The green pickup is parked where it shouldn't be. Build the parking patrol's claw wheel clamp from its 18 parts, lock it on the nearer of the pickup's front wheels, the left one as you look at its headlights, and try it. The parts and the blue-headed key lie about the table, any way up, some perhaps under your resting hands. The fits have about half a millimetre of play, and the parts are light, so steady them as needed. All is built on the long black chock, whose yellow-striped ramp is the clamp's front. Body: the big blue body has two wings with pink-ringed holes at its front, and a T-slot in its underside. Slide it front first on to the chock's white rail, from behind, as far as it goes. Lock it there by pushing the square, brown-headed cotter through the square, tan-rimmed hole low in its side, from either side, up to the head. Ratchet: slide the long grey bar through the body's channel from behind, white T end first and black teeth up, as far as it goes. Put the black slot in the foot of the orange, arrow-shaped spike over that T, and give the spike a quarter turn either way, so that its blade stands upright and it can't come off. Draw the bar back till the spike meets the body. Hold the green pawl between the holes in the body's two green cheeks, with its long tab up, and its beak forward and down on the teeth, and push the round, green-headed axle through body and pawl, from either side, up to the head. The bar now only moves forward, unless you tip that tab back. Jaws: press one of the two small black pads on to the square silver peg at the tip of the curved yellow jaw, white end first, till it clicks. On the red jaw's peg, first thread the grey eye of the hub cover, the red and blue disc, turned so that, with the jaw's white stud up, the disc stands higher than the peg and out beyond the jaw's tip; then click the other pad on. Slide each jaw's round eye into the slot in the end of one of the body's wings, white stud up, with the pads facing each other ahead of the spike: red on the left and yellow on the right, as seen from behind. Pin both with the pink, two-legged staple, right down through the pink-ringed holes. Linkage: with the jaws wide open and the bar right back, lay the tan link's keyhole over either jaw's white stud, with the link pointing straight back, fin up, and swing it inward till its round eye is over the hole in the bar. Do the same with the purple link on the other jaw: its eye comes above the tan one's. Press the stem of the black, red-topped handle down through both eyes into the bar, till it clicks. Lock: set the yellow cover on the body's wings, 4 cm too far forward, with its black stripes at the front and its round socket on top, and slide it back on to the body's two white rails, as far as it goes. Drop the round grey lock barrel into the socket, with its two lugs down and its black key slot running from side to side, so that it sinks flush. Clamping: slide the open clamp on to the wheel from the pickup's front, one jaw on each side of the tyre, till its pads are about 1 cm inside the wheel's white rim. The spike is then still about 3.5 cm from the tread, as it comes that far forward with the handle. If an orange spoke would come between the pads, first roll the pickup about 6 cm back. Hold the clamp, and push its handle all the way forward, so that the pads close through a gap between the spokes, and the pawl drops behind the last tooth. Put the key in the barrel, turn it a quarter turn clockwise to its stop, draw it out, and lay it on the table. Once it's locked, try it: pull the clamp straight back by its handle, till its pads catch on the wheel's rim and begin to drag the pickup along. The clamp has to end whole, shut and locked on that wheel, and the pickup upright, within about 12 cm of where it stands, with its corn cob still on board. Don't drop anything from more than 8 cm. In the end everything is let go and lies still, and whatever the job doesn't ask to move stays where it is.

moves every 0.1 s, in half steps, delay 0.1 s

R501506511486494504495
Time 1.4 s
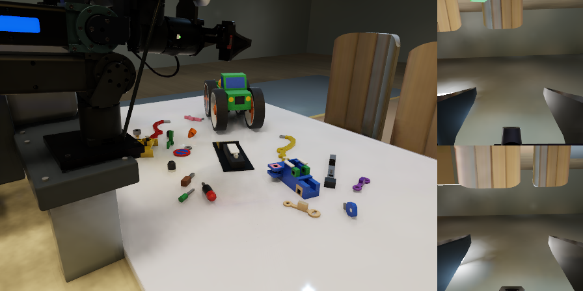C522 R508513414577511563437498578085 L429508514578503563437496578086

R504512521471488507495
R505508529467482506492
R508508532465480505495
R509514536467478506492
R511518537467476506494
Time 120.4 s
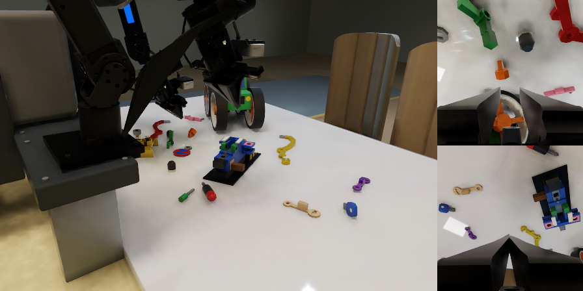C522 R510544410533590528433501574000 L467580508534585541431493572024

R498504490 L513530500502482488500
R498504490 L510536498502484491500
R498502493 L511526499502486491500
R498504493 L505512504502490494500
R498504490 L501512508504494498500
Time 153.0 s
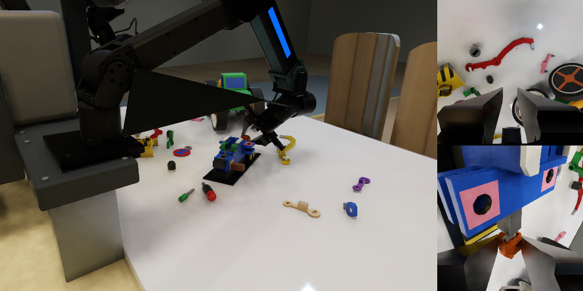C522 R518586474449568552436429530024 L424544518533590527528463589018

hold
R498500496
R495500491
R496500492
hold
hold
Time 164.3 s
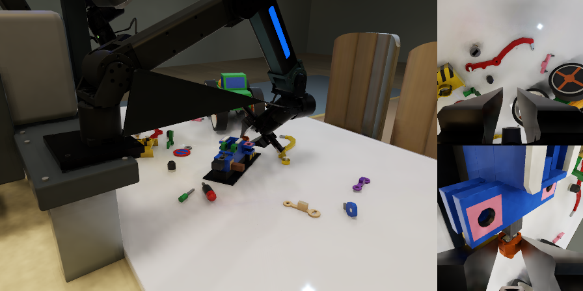C522 R517586472449568554436429529024 L424544518533590527528463589018

hold
hold
hold
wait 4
R499498504
R502498510500498503490
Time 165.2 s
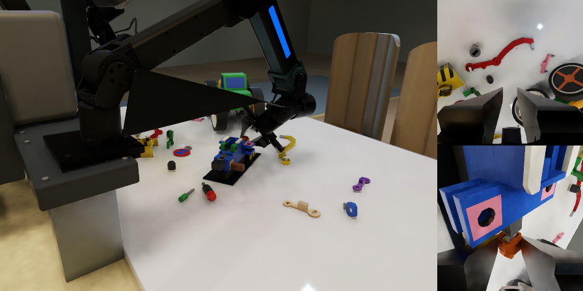C522 R517586472449568553436429529024 L424544518533590527528463589018

R504498511
R499500507
R497502503
R497502503
R499502504
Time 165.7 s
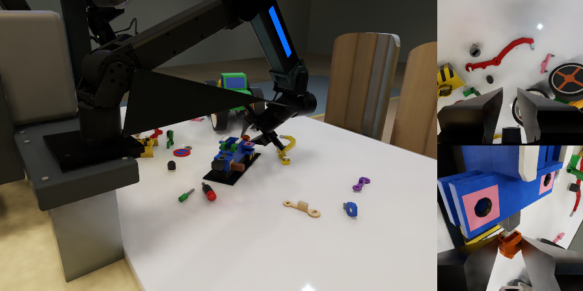C522 R518586473448568552436429530024 L424544518533590527528463589018

R499502504
R499500504
R499500504
R499502504
R499502504
R499500504
R499500504
R499502504
R499502504
R499500504
R499500504
R499500504
R499502504
R499502504
R500502503
hold
R500502503
R500502503
R500502503
hold
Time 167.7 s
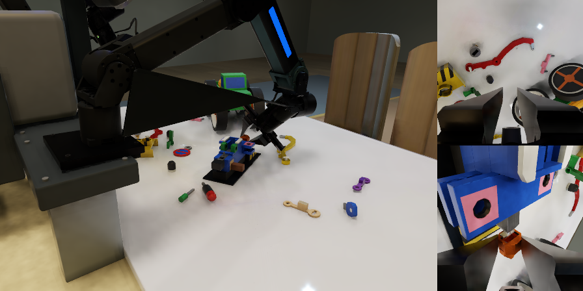C522 R518585473448567552437428529024 L424544518533590527528463589018

hold
hold
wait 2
R500498497
hold
hold
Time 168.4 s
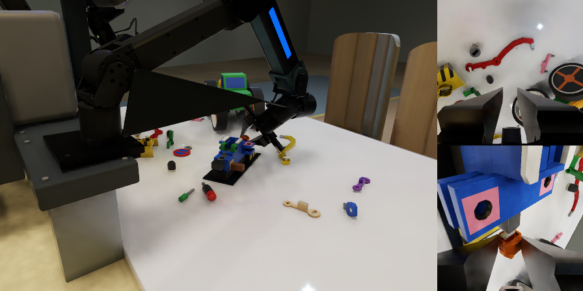C522 R517586473448567553437428528024 L424544518533590527528463589018

hold
hold
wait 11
R500502497
R498502493
R498500496
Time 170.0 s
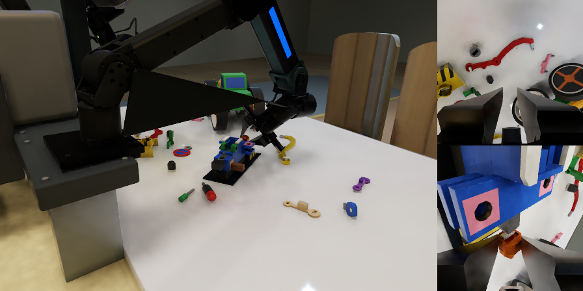C522 R517586473448567553437428528024 L424544518533590527528463589018

hold
hold
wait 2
R498500496
R496500492
R498500493
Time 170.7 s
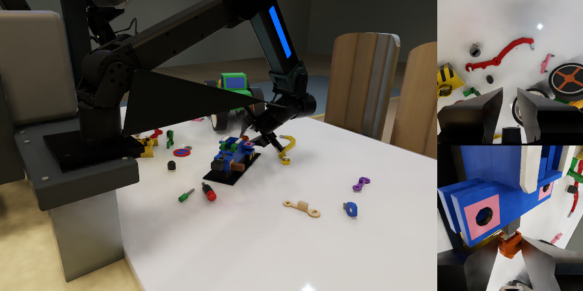C522 R517586472448567553436428528024 L424544518533590527528463589018

R498502496
R497502497
R497500497
R497500497
R497500497
R497502497
R497502497
R497500497
R497500497
R497502497
R497502497
R497502497
R500502503
R505502507499502502490
R502502507
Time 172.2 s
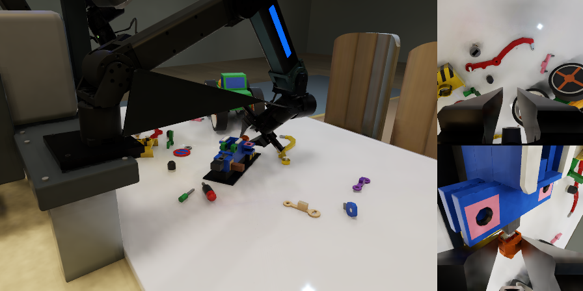C522 R517585472448567553436428528024 L424544518533590527528463589018

R497506503
R497506500
R497506500
R497506500
R497508500
R497508500
R499506502
R499506502
R497506500
R497506500
R497506500
R497508500
R497508500
R497506500
R497506500
R497506500
R497506500
R497506500
R497506500
R500504500
